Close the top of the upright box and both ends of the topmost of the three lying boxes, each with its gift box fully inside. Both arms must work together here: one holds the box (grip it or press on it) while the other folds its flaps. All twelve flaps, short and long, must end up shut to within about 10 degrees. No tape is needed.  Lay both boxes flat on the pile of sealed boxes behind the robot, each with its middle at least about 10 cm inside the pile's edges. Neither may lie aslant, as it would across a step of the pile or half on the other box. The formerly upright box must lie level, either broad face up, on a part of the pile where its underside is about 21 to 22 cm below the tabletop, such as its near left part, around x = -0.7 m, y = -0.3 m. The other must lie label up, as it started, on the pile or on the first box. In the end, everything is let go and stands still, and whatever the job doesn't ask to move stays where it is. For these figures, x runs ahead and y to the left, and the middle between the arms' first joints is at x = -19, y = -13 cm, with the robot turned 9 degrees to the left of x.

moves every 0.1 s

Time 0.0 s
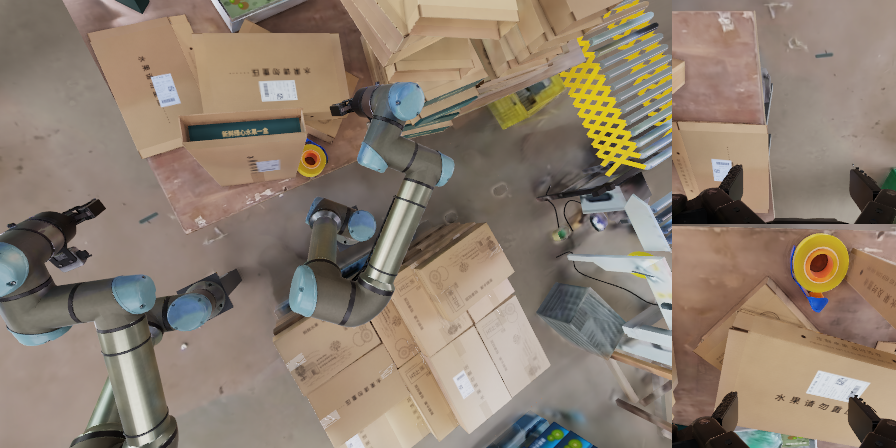C578 R552701353480588542409499458088 L379703270482589543409501459087

R498502498501497501500 L504497505499497499500
R497504496501494503500 L508493510499494498500
R493509492503487507500 L519484524497486495482
R490513489505483509500 L526478534496480493482
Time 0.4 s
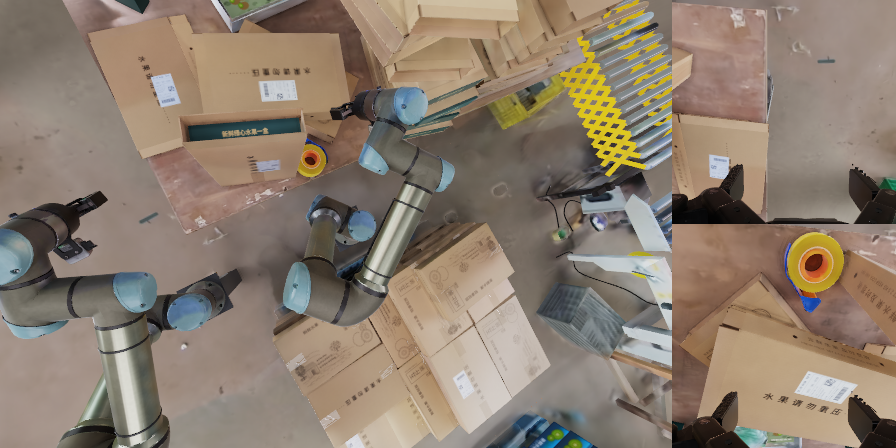C578 R551703351471586542414496448088 L383700275481590538414504449079

R488516486506478511500 L535471546495474491466
R487516485506477511500 L538469549495471490481
R488516485506476512500 L541467552494469489467
R487516485507477512500 L541466552494469489481
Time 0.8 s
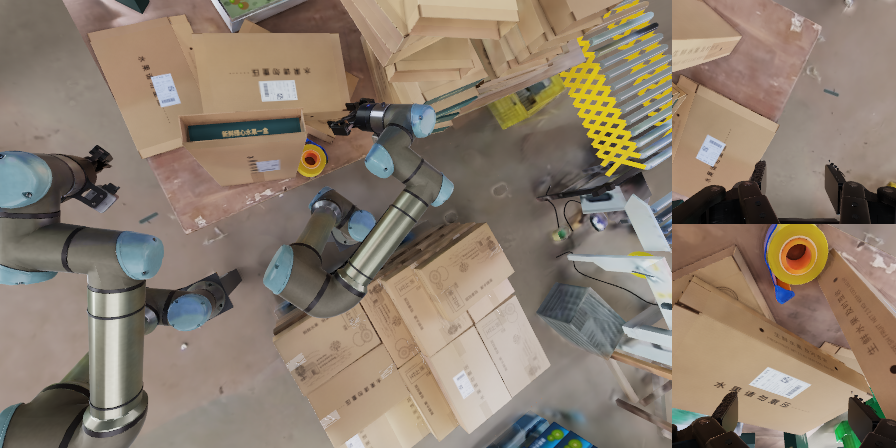C578 R546709345447577536434490425088 L397688292481595525439508421044

R487517484507476512500 L542466551494470489466
R487517484507476512500 L543467551494469489481
R486519483507474513500 L548471543494468488472
R486519482507473514500 L552475536493467488487
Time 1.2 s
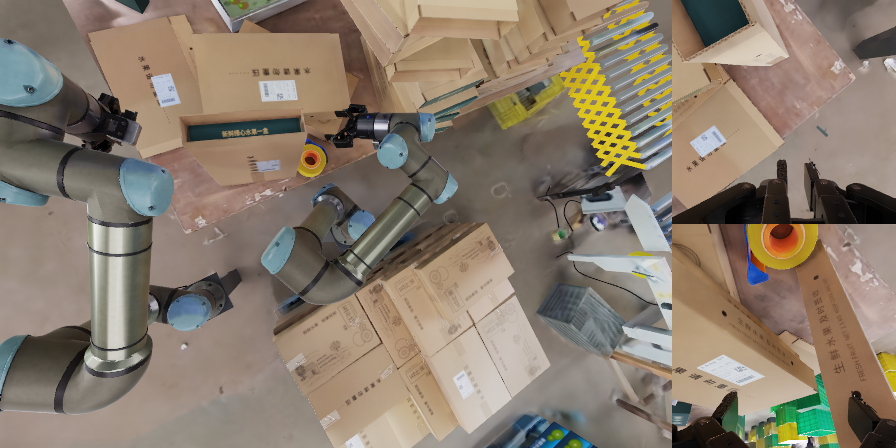C578 R541715340429566525458489410088 L411678308487598512471508405017

R485521480508470515500 L556480523494468489484
R485522479508469515500 L556483517494470489494
R485521480507471514500 L544490508495478492494
R487518482506474513500 L530493506496485494500
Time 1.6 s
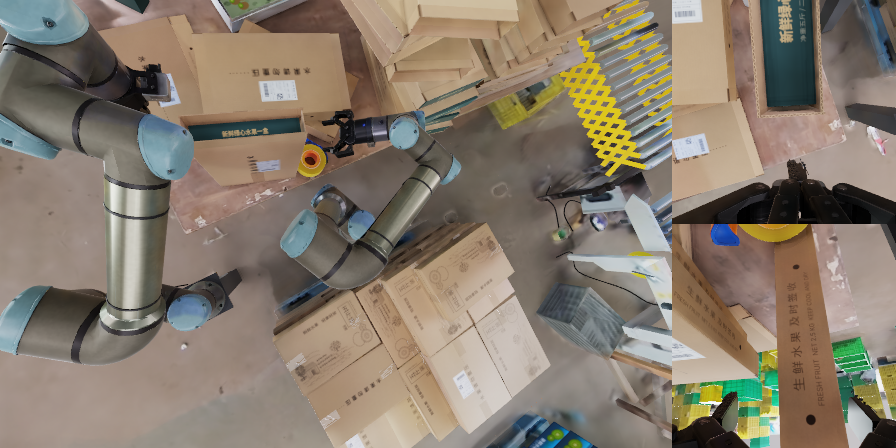C578 R535723332413548497500495400088 L432671314499600501510501401000

R491512487504482509500 L513498502498493498500
R494509491503488506500 L506499501500497499500
R497504496501495502500
R499502498
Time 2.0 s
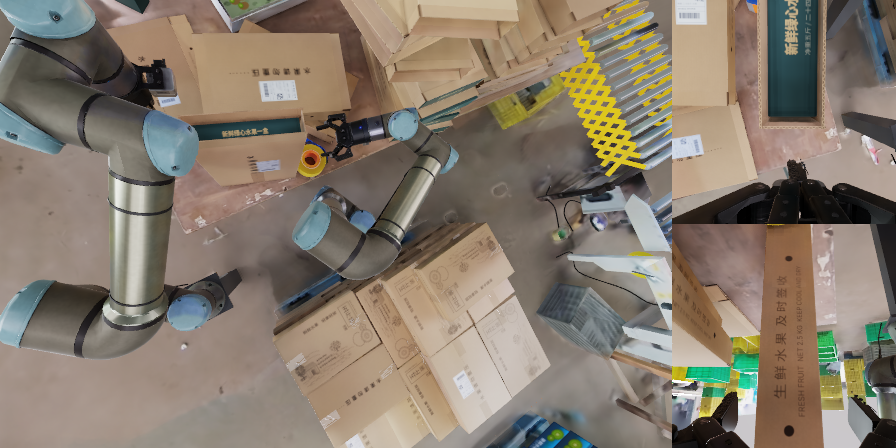C578 R533726329410542486515500401088 L434671314500600500515500401000

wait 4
R494503500
R488506499
R474512496
R466516495
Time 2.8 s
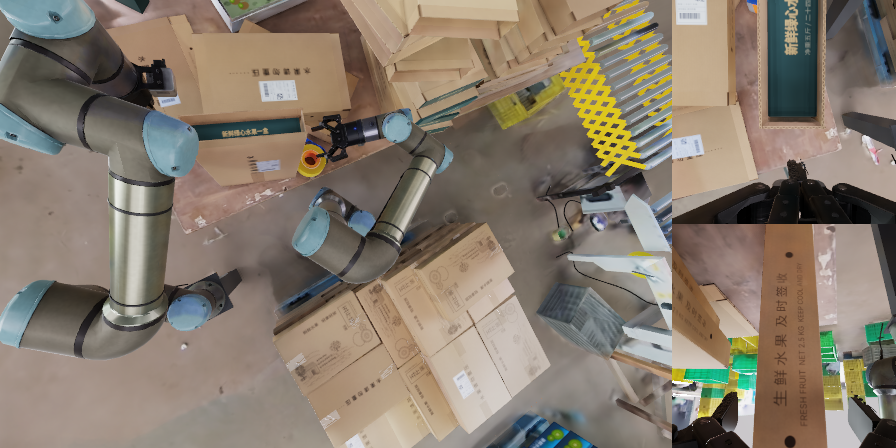C578 R527729329411543486515499401088 L434670314500600500515500401000

R465517494 L500504500
R470514495 L500509500
R475512495 L500517501
R476511496 L501522501
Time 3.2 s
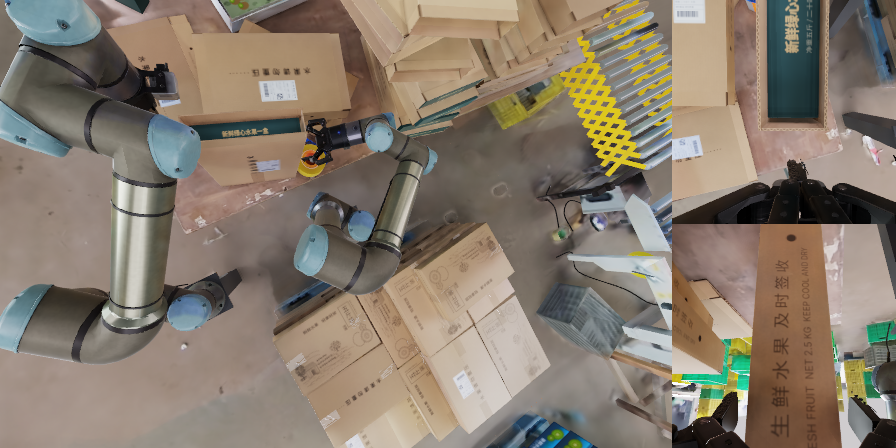C578 R516734327411543486515499401088 L434675315500600500515500401000

R480510497 L501526501
R482508497 L501526500
R490505498500500501463 L500521500
R495502499500500501463 L500515500
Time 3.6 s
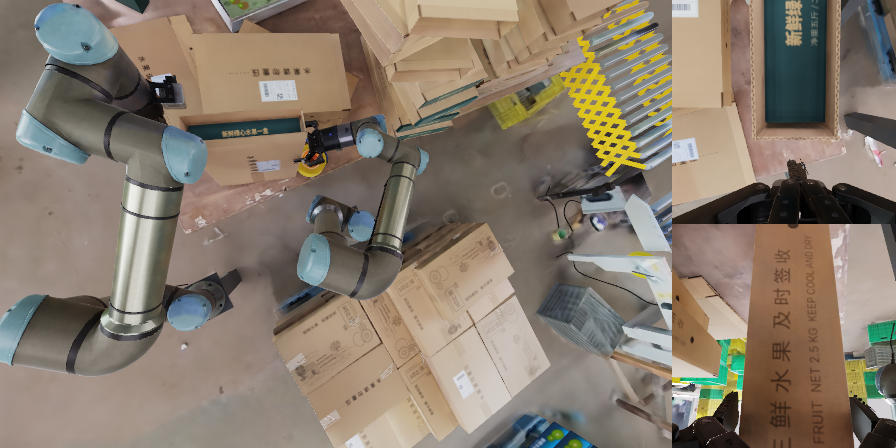C578 R511736326410542486515499401080 L434683315500600500514500401000

R500500500500500500464 L500507500
R500500500500500500477 L500503500
R500500500500500500477
R500500500500500500477
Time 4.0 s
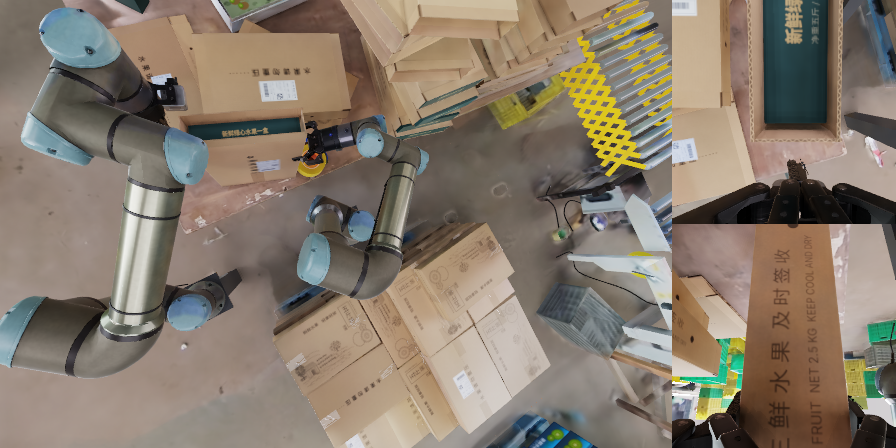C578 R511736326410542486515500401074 L434684315500600500515500401000

hold
hold
hold
hold
L514503503
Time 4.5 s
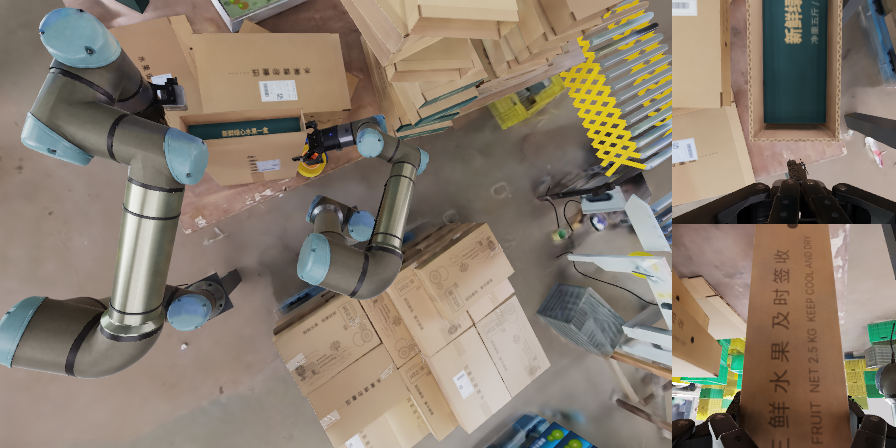C578 R511736326410542486515499401074 L435684315500600500515500401000

L527506505
L533510506
L527513505
L519513504
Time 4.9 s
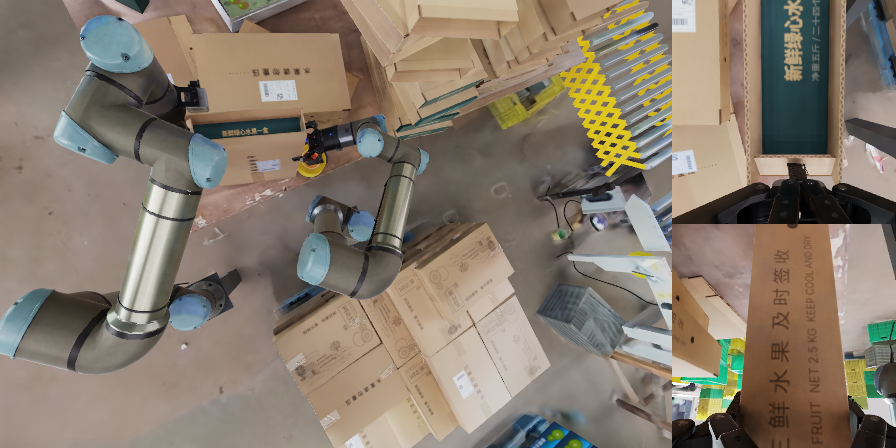C578 R511736326410542486515499401074 L445688316500600500515500401000

L515511504
L513500503
L514490503
L525480505500500498500
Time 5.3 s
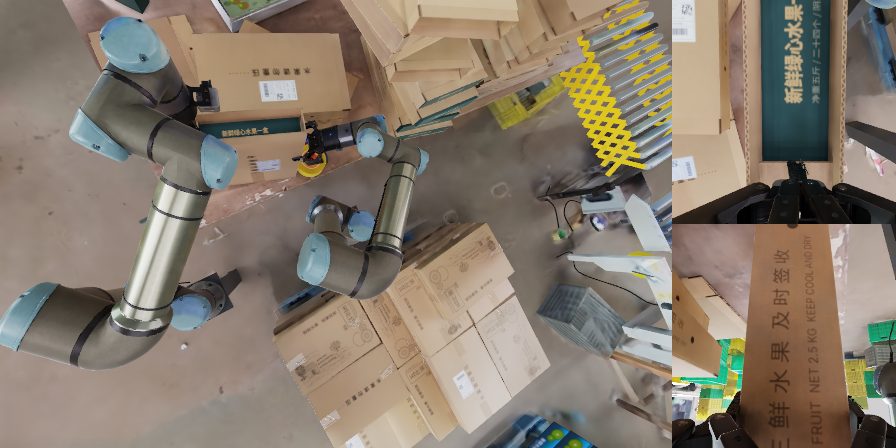C578 R511736326410542486515499401074 L450687317500600500515500401000

L536478507500500496500
L554480510501500493500
L562483511501500491500
L571488512502500489500
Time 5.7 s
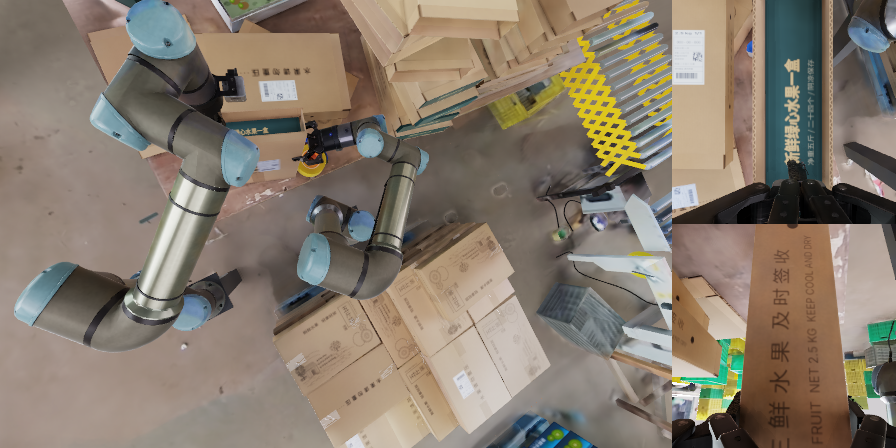C578 R511736326410542486515499401074 L469679320509600501515500401000

L573490513502500489500
L575495513502500489500
L575496514501500489500
L573498513501500489500
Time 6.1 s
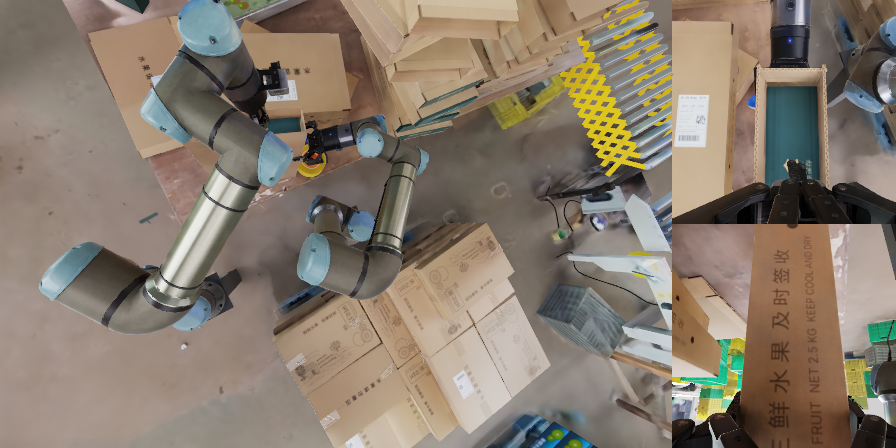C578 R511736326410542486515499401074 L496677324523597503515500401000

L572499513502500489500
L568501512502500491500
L564502511501500493500
L550508509
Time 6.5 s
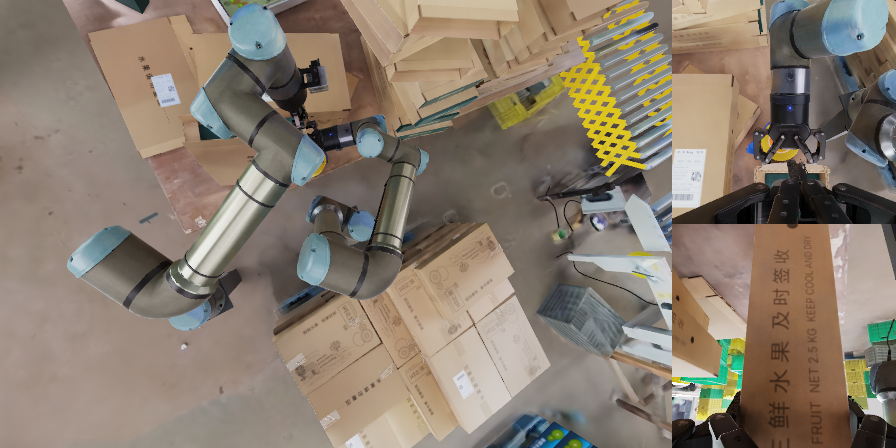C578 R511736326410542486515499401074 L518677328533594505515500401000

L539514507
L517520503
L503524501
L483519497
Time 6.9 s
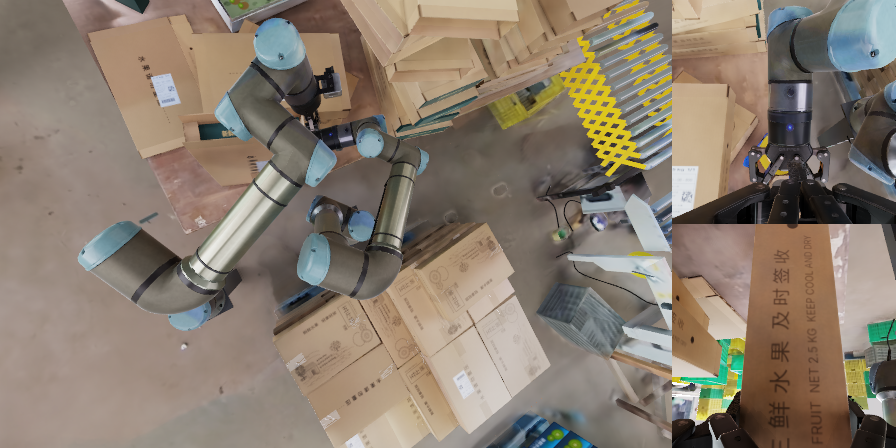C578 R511736326410542486515499401074 L526684329534594505515500401000

L472510496
L469507495
L473509495
L479510496
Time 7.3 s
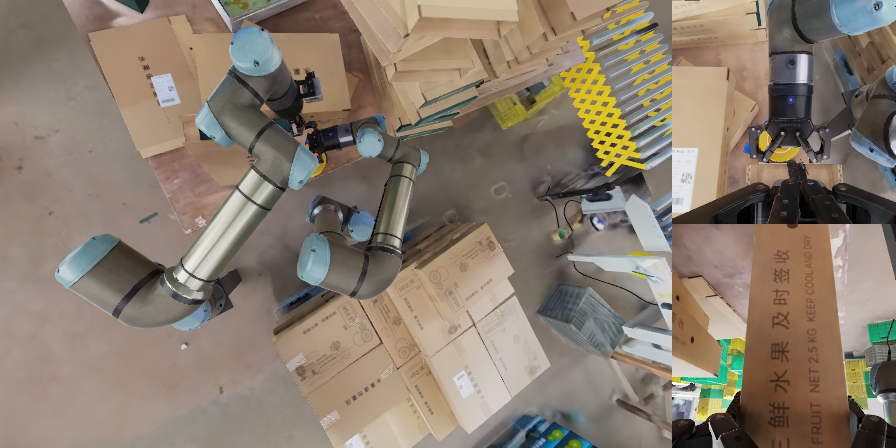C578 R511736326410542486515499401074 L516688327534594505515500401000

L482509497
L484496497500500502500
L482483497499500504500
L470469498499500510500
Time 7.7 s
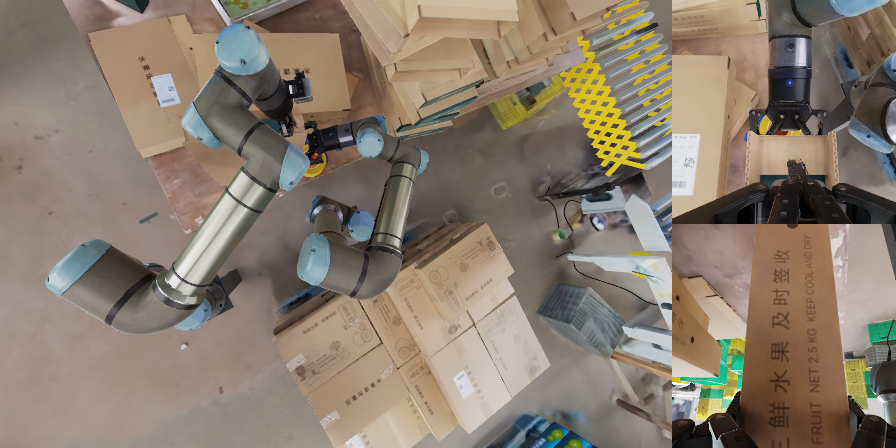C578 R511736326410542486515499401074 L509685326531595504515500401000

L459467501498500514500
L441476514497500517500
L430486527496500518500
L428502535497500517500
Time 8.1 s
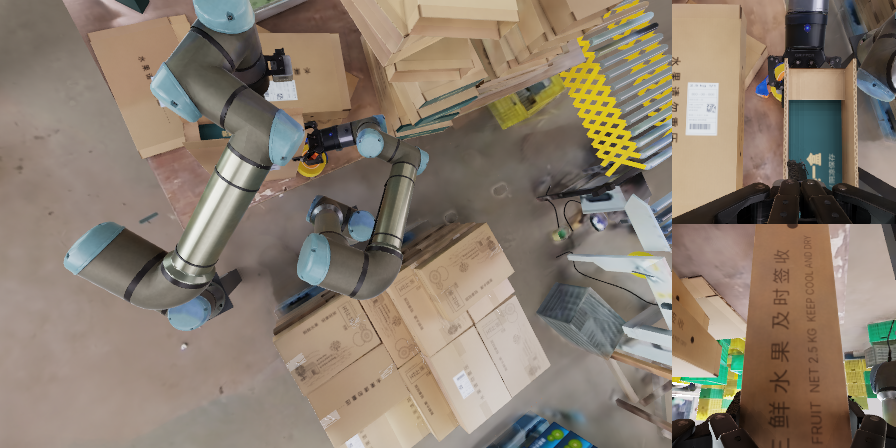C578 R511736326410542486515499401074 L488677332510599501515500401000

L436508534497500515500
L462520520498500509500
L484525508499500504500
L502522487
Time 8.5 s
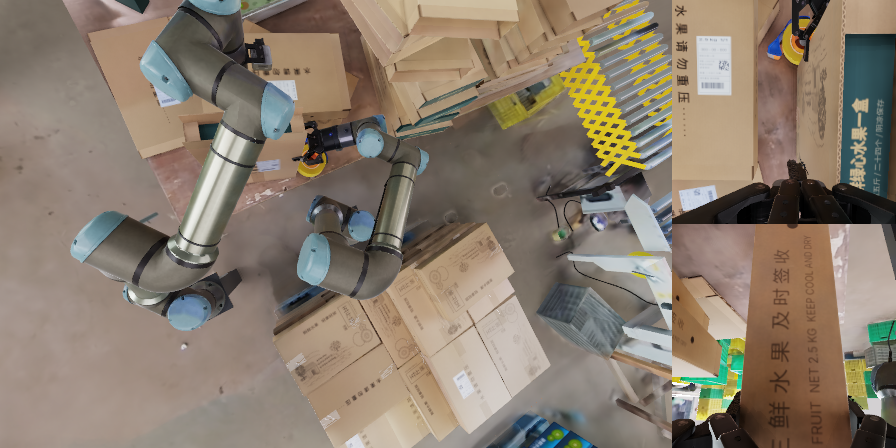C578 R511736326410542486515499401074 L475684339500600499515500401000

L504511477
L506507470
L505509471
L504508476
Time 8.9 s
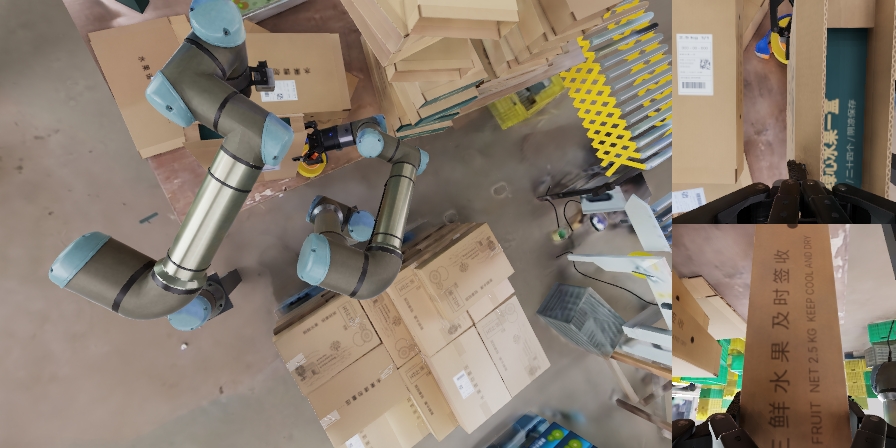C578 R511736326410542486515499401074 L477687329500600500515500401000

L503507480
L502496487
L500487490
L498473488
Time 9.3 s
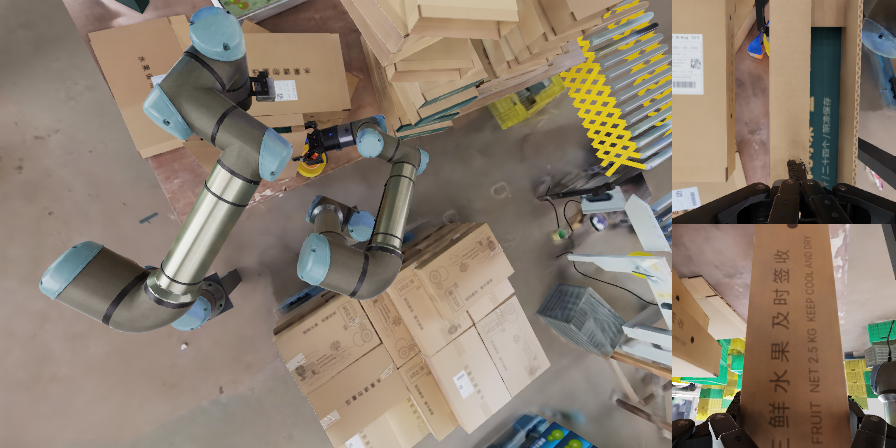C578 R511736326410542486515499401074 L477685324500600500515500401000

L497468483
L498475468
L498484456
L499499451
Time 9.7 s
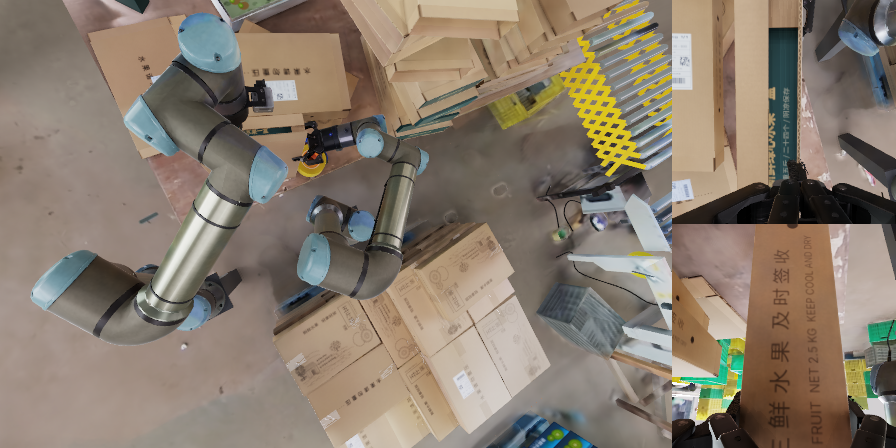C578 R511736326410542486515499401074 L476678314499600500515500401000

L500505456
L500518474
L500525490
L498521513
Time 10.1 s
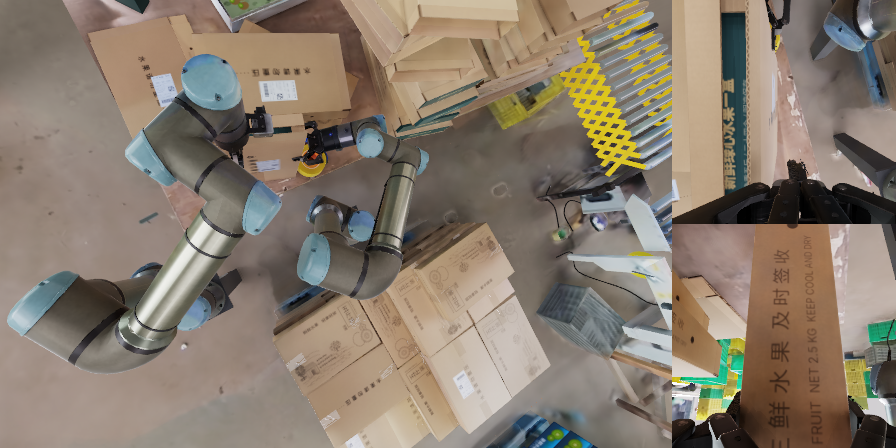C578 R511736326410542486515499401074 L476684304500600500515500401000

L496512523
L495507530
L495510529
L495509532
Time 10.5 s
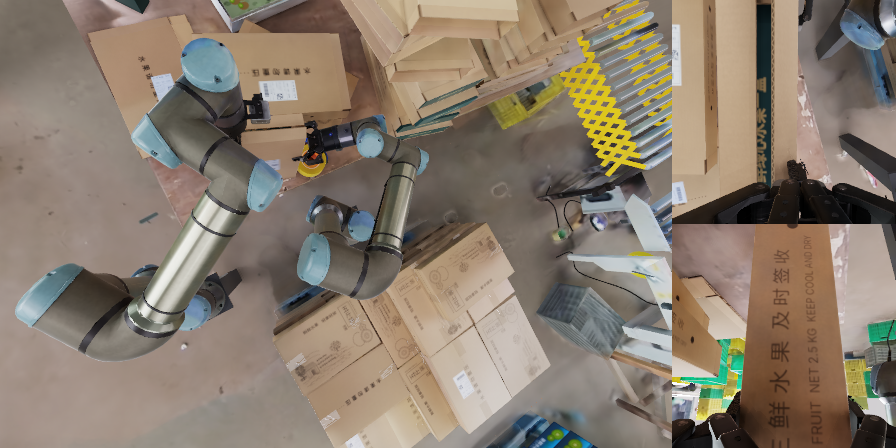C578 R511736326410542486515499401074 L474687313500600500515500401000

L494507534
L496503523
L498502510
hold
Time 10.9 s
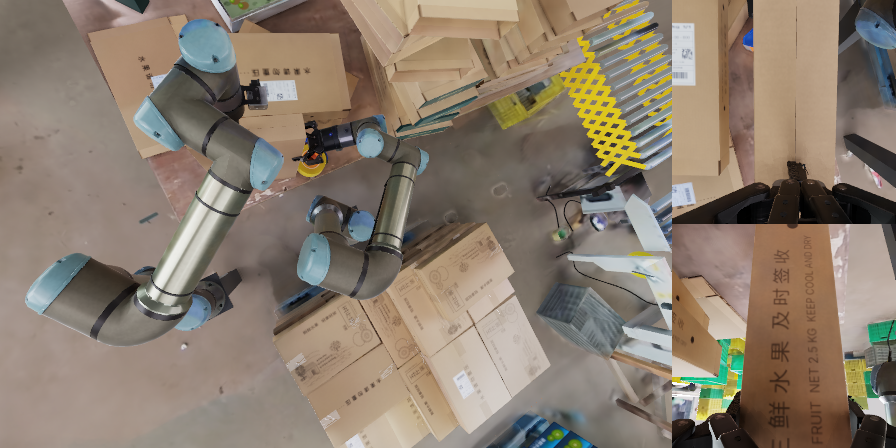C578 R511736326410542486515499401074 L473688320500600500515500401000

hold
L500501501
L500502501
L500503501
L500504500
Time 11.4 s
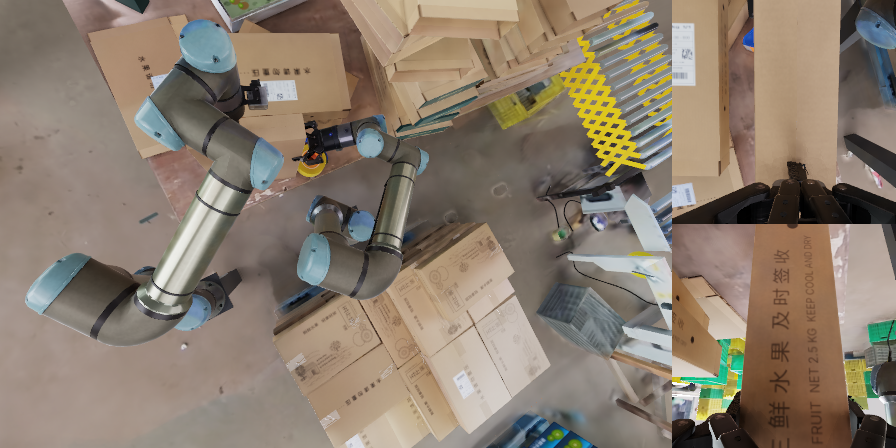C578 R511736326410542486515499401074 L473689321500600500515500401000

L500504500
L500503500
hold
L500501500
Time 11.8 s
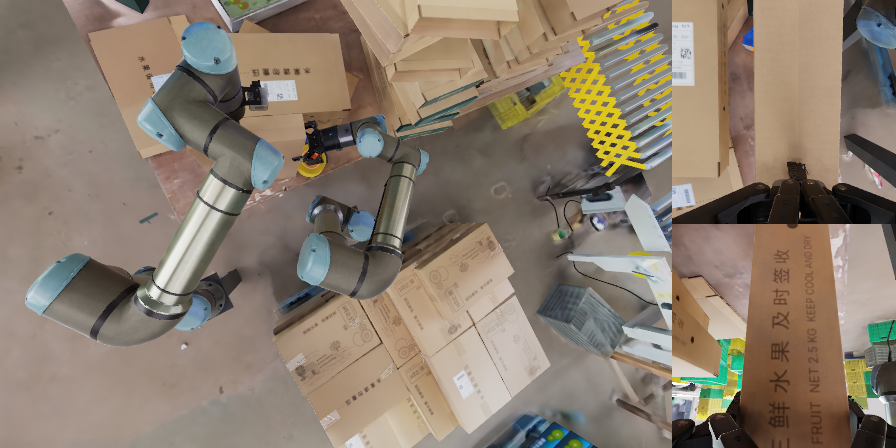C578 R511736326410542486515499401074 L473690321500600500515500401000

L500502500
L500503500
L500500500
hold
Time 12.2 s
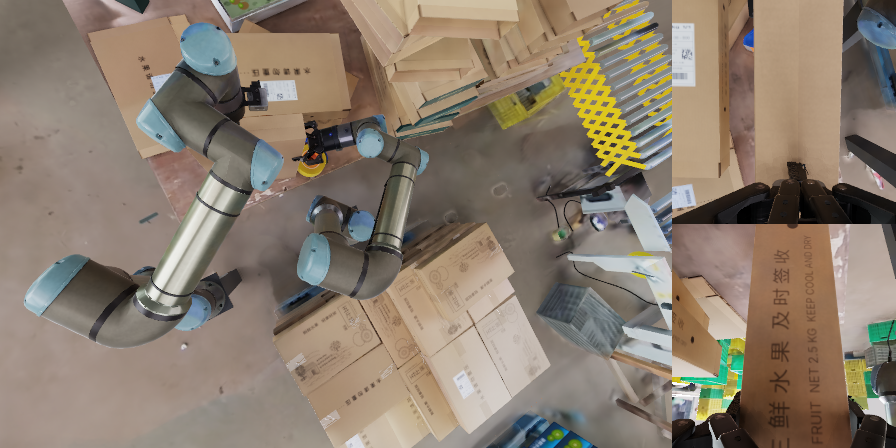C578 R511736326410542486515499401074 L473690321500600500515500401000

L500499500
hold
hold
hold
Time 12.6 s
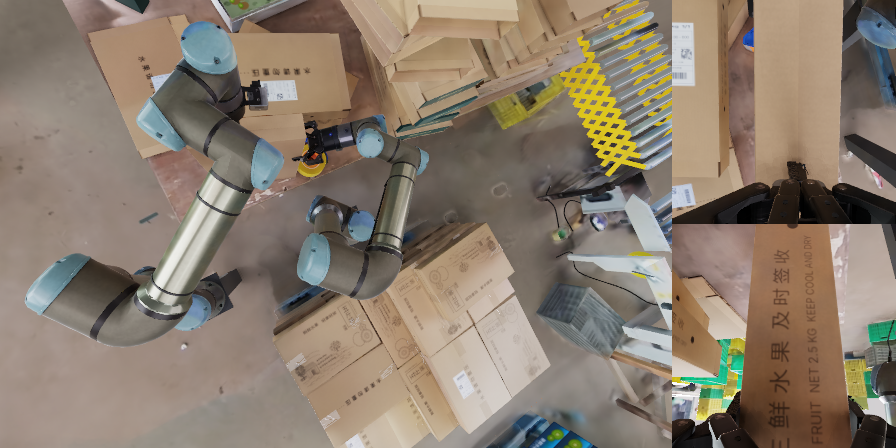C578 R511736326410542486515499401074 L473690321500600500515500401000

hold
L505498500500500500514
L510496501500500500510
L518494502500500500529
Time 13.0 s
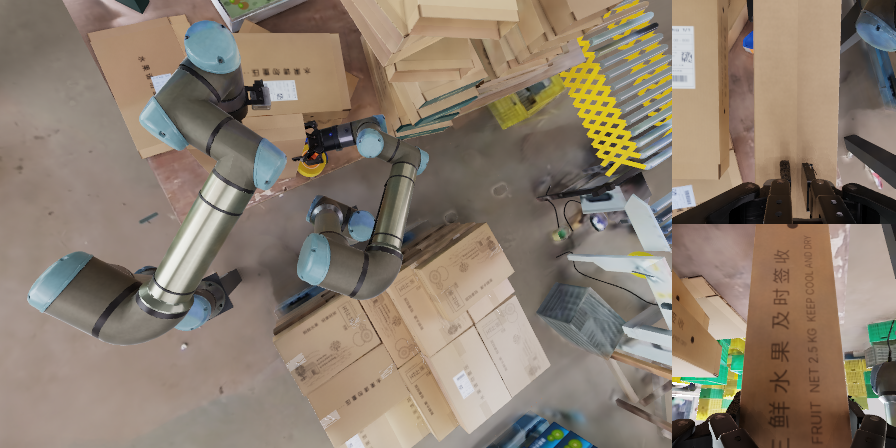C578 R511736326410542486515499401074 L475689321500600500515500401012

L522493503500500499517
L517496502500500499538
L509499501500500500525
L502502500500500500539
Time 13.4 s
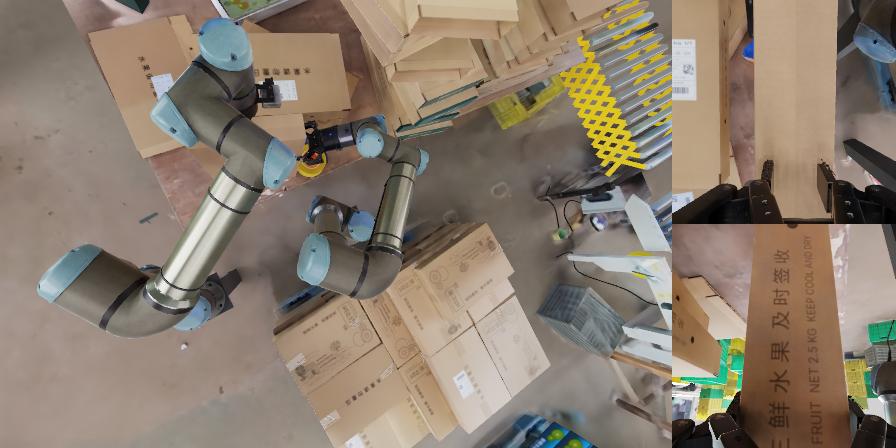C578 R511736326410542486515499401074 L481688322500600500515500401044

L501502500500500500529
L500502500500500500537
L499500499500500500526
L499500499501500500519
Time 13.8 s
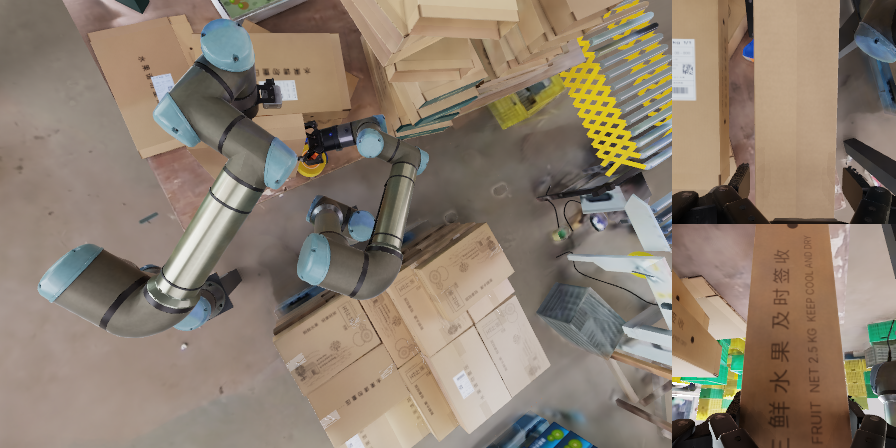C578 R511736326410542486515499401074 L481688322500600500515500401083

L500500499500500500510
L500504500
L500510500
L500519500
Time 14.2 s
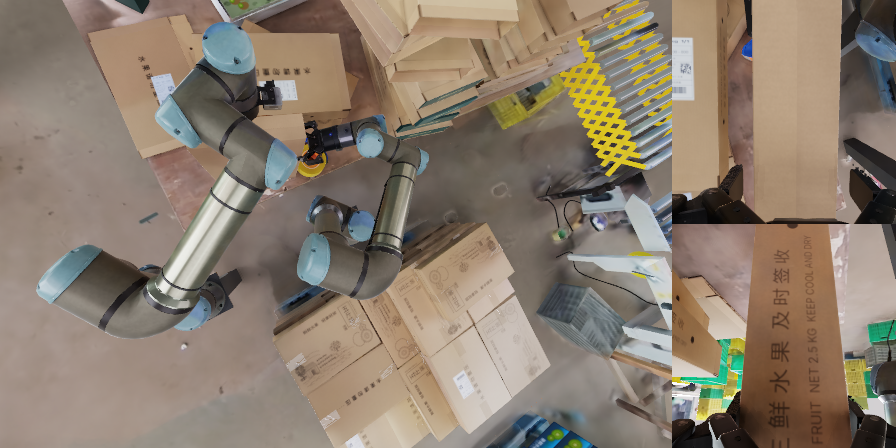C578 R511736326410542486515499401074 L481690322500600500515500401087

L500521499
L500523499
L500523499
L500520500
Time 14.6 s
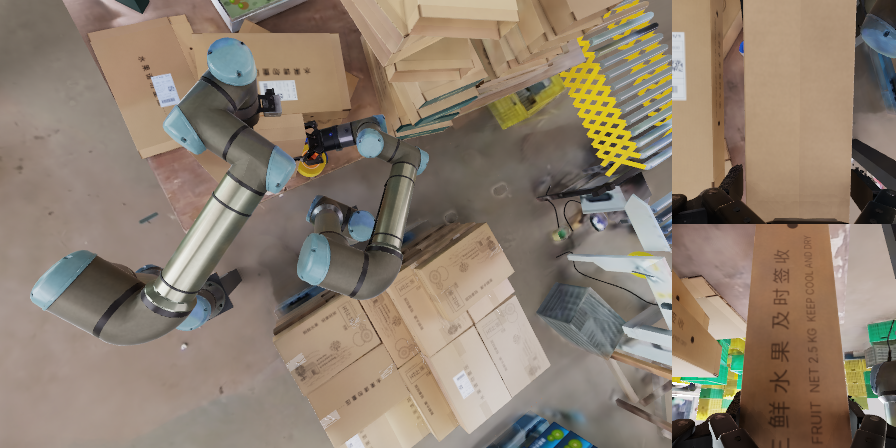C578 R511736326410542486515499401074 L481699322500600500515500401087

L500516500
R500500500500500500514 L500509500501500500462
R500500500500500500514 L500503499501500500462
R500500500500500500514 L500500499500500500464
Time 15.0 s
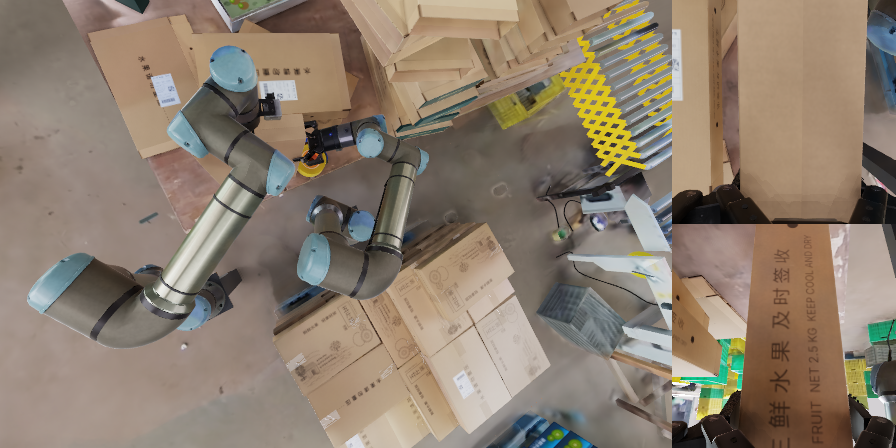C578 R511736326410542486515499401084 L481702322500600500515500401074

R500500499500500500508 L500500500500500500476
L500500500500500500476
L500500500500500499476
hold
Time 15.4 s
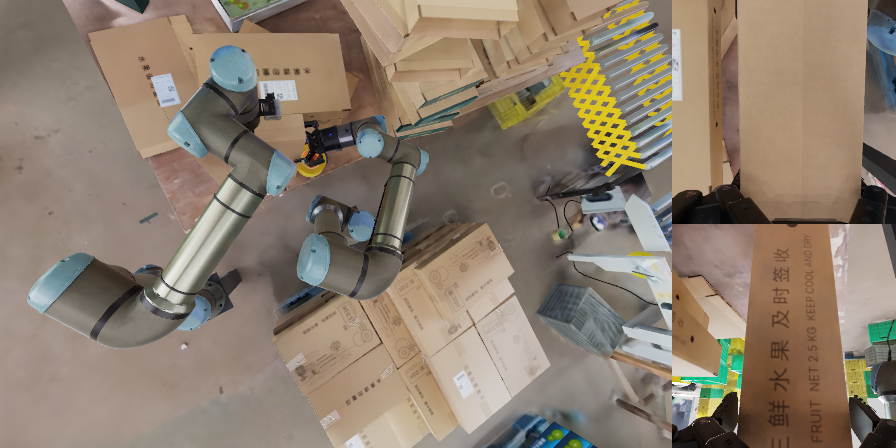C578 R511736326410542486515499401088 L481702322500600500515500401074

hold
hold
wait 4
R504498501
R509496502
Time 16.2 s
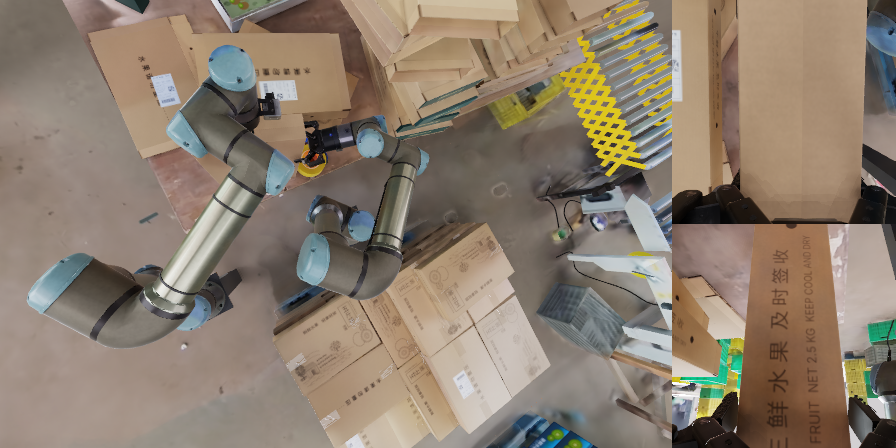C578 R512736326410542486515499401088 L481702322500600500515500401074

R519491504 L500495500
R526487505 L500490500
R531485506 L497482500
R530485506 L495478501
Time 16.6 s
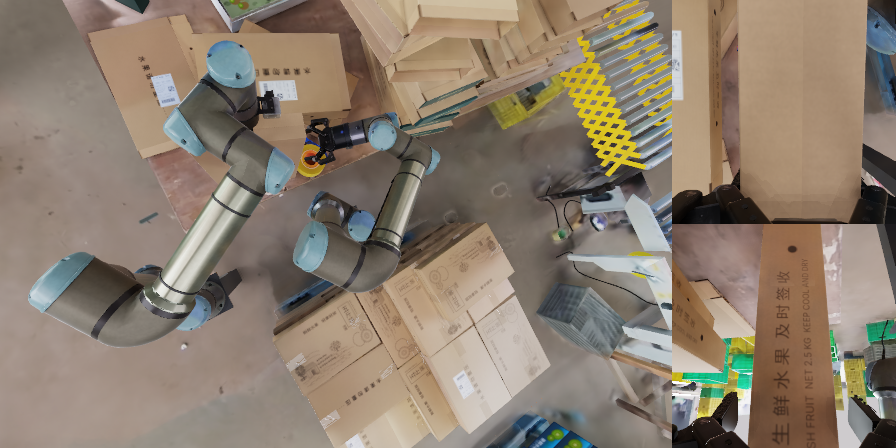C578 R521732328410542486515499401088 L480698321500600499515499401074

R524488505 L493480500
R517491504 L494484500
R508496502 L497491501
R503498501 L499494502
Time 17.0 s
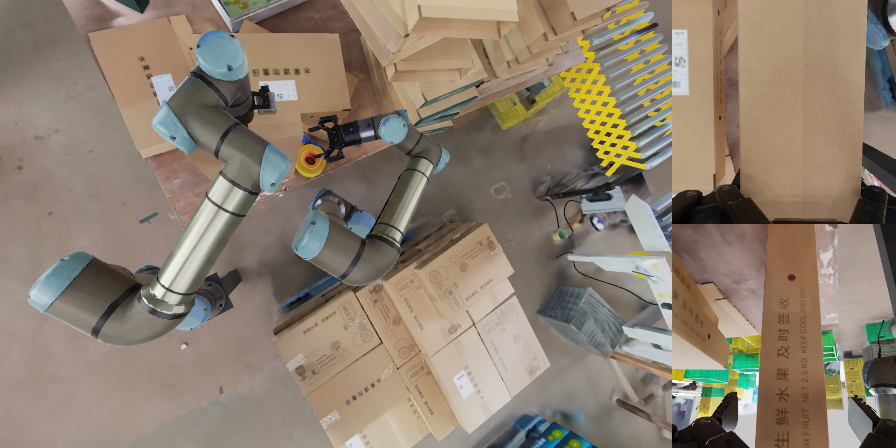C578 R527729329410542486515499401088 L478694321500600499515499401074

L501498502
L500498501
L501498501
L501499501
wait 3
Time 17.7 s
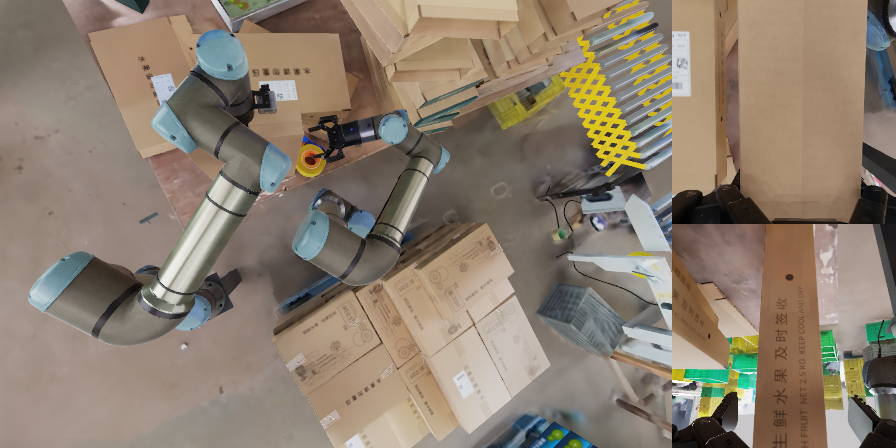C578 R527729329410542486515499401088 L478693321501600500515500401074

hold
R502499503499503498500 L499500496500502500490
R504498506498505497500 L497499492500504500490
R509496513495511493500 L494498480500510500490
R512494519493515490500 L492497471501515500490
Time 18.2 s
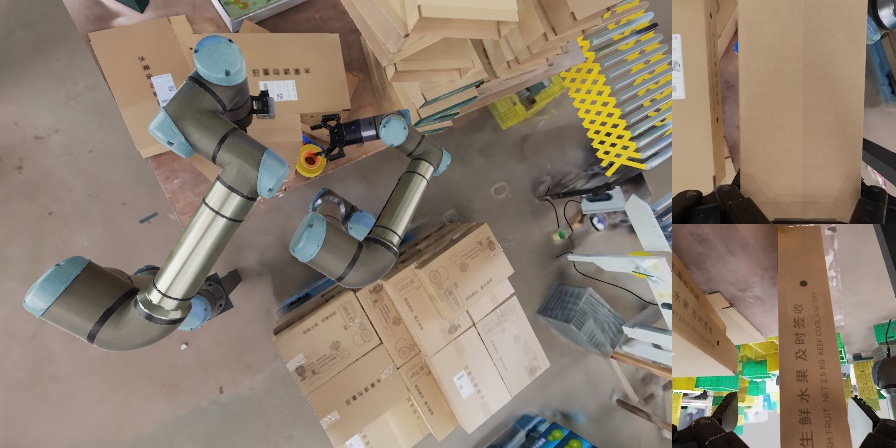C578 R528729330411545490509496401088 L477693319500600500510500401074

R515492525490521486500 L489497456500522500490
R517491527489523484500 L488496449500527500490
R517491528489523484500 L487496439500531500490
R516491528489522484500 L488496434500533500490
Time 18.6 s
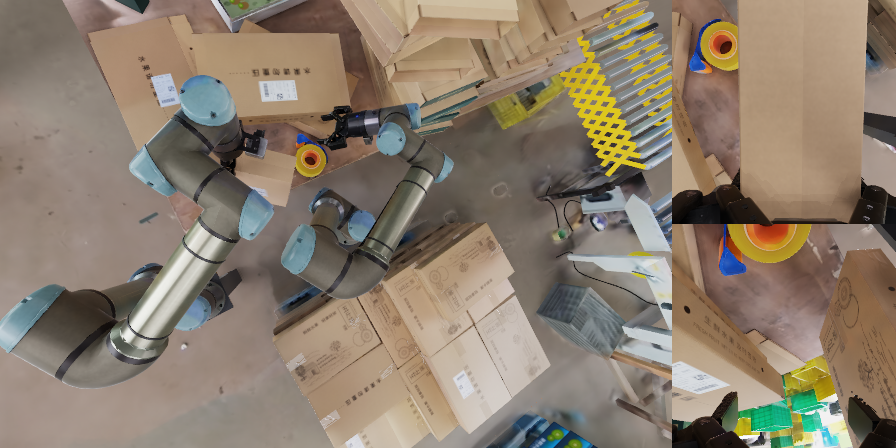C578 R534725340421561506480484403088 L473692301500600500479500402074

R511494529490521486500 L494498431500530500490
R508495530490520486500 L499499431500527500490
R502498532491519487500 L509503432500523500490
R498499534491518487500 L514504433500520500490
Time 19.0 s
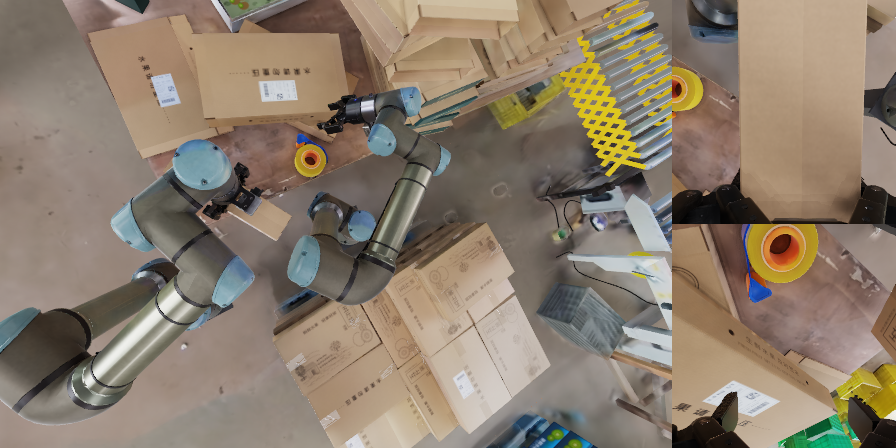C578 R537723352438577517450478416088 L472692273500600500443500418074

R490503538491518488500 L522506434500517500490
R485505542491517489500 L525507434500514500490
R477508548492516489500 L528508434500514500490
R472510551492515489500 L528508434500513500490
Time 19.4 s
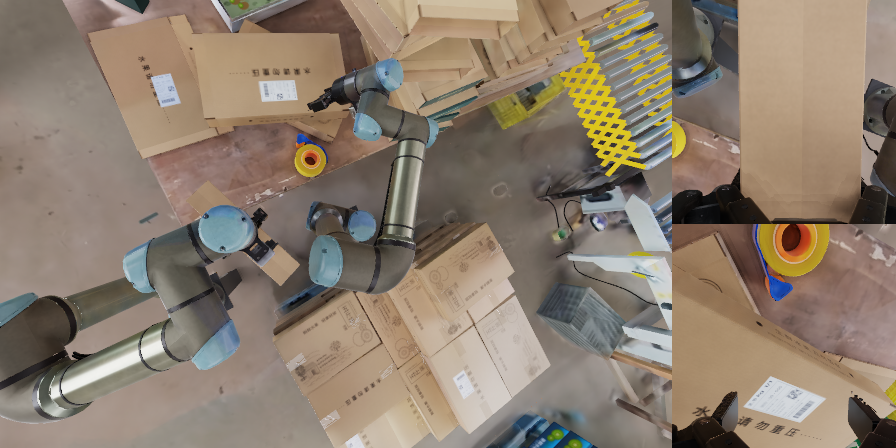C578 R531725368454586519431478432088 L481694249500600500429500430074

R466512554493515490500 L528508435500513500490
R463514556493514490500 L528508436500512500490
R461515557493514491500 L531510438500512500490
R461515557493514490500 L533511439500511500490
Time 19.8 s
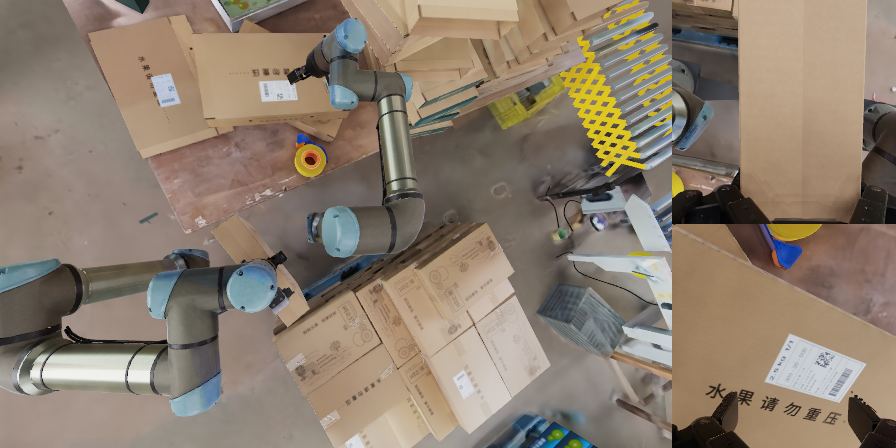C578 R520729386466592518419481445088 L490697228501600500420501440074

R461515556493514490500 L537513443500509500490
R461515557493514490500 L539514445500507501490
R461515557493514491500 L543517448500505501490
R462515557493514491500 L546519449500504501490
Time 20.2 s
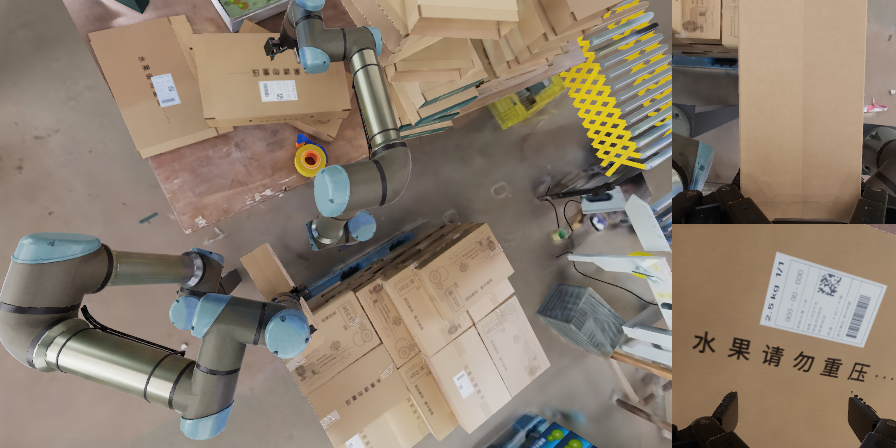C578 R506734407481597515408487462088 L504702207500600500414500449074

R461515556493514490500 L548520451
R462516556493514490500 L550521452
R464516555494513491500 L550521453500501500490
R467516554494511492500 L551521453
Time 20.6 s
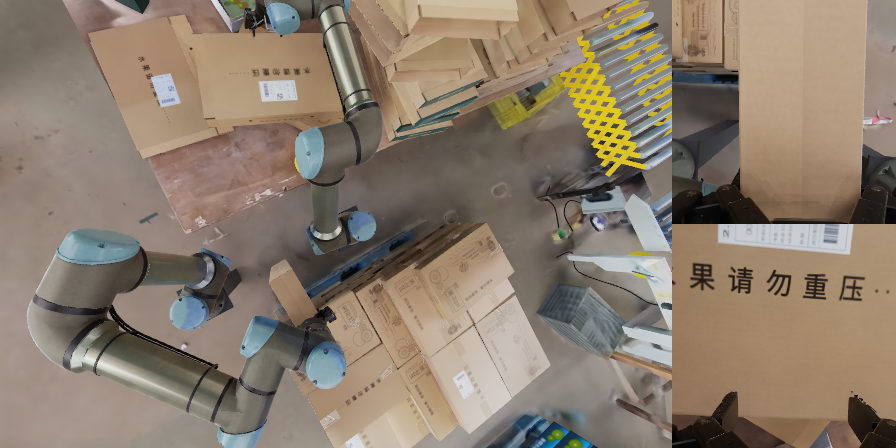C578 R491739431496600508402497482088 L524710187500600500413500451074

R477517548496507495500 L550520453500502500490
R486518544498503498500 L550521454
R495516532 L551520454500502500490
R498513524 L551520454
